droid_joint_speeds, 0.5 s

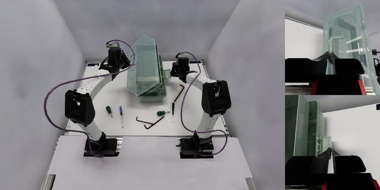R joints 11 110 75 1 0 15, 516 -193 123, 81 16 -56, 4 -98 -21, 8. L joints -19 100 83 -7 -5 -34, 500 133 257, 89 -20 -41, 2 -88 47, 13. Camera -119 23 854, 51 2 -86, 0 -100 -2

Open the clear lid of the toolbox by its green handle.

[0.01, 0.01, 0.02, -0.02, 0.01, 0.01, 1.00, 0.20, -0.06, -0.22, 0.21, 0.25, -0.09, 1.00]
